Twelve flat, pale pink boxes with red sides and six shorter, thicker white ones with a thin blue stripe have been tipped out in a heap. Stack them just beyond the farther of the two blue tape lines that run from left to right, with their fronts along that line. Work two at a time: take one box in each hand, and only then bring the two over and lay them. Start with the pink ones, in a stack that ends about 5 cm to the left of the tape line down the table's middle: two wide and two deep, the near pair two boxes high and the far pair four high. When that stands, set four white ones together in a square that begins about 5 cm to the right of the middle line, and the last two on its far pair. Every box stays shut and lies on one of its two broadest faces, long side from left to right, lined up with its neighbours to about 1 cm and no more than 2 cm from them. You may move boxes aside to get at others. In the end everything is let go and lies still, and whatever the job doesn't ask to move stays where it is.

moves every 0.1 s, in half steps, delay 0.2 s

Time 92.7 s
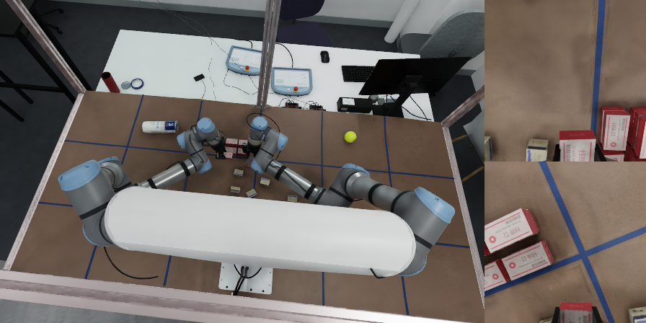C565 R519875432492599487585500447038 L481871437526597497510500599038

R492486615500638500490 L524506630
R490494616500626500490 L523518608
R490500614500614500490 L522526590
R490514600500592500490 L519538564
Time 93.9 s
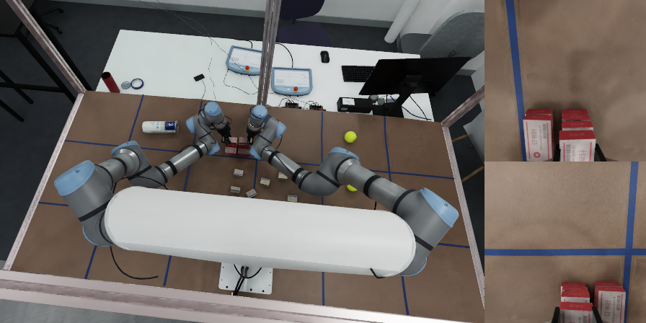C565 R515880462486599501492500400038 L487880465526597497510500599038

R496512496 L504504500
R496508496500500500514 L504502498502500502514
R496506496500500500509 L504502498502500502509
R498504496500500500509 L504502498502500502509
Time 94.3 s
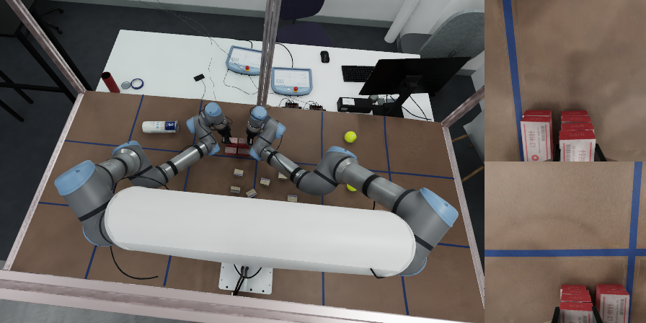C565 R515882462486599501492500400038 L487882465526597497510500599038

R498504496500500500509 L502502498500500500509
R500494498500500500508 L498498498500500500507
R502484498 L498494498
R508464497 L494484499
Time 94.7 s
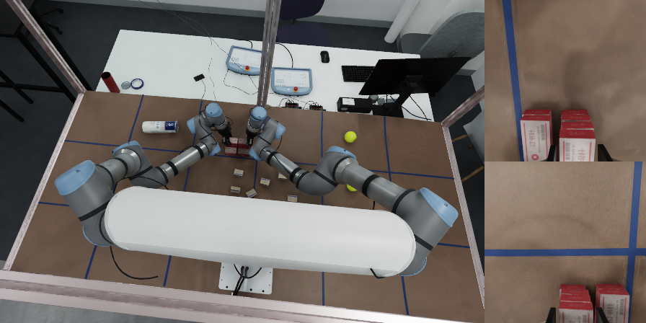C565 R514882462486599501492500400048 L488882465526597498510499599048

R515450494 L492472501
R530442483 L488462501
R545438471 L486452501
R566450441 L487450493
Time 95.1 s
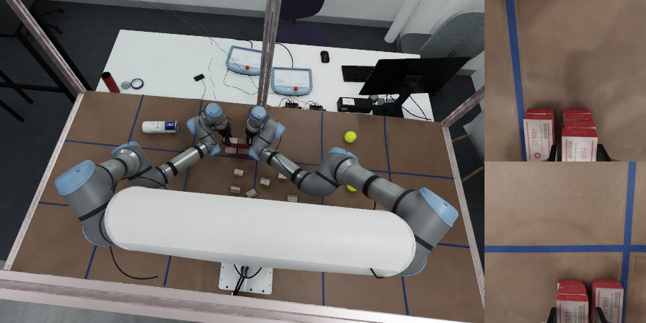C565 R514879461485599501492500400046 L487880464526597498511499599047

R584462415500502502500 L488452485
R603480385500502502509 L495460470500502502500
R618494363500502504509 L497468456
R628506344498502504509 L504480439500504504508
